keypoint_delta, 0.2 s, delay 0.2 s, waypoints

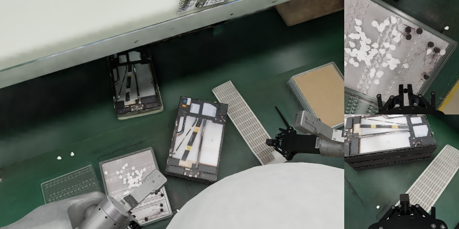R 280 796 225, -73 64 22, 29 0 96, 0. L -116 854 28, 7 99 8, 73 0 -68, 7. Camera 905, 0 93 36, 100 0 0

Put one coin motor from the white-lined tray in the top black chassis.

R500500499500500503500499503 L500484499495499506506499496
